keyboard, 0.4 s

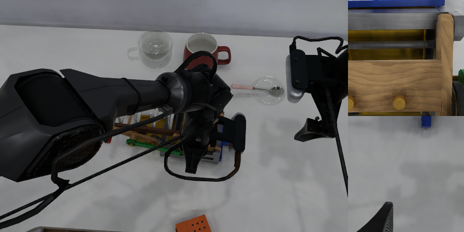R 242 529 345, -26 97 4, 13 -1 99, 99. L 39 633 308, -6 100 0, -16 -1 -99, 5. Camera 694, 0 84 54, 100 0 0

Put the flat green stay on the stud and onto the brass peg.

L> r18 s6 z15
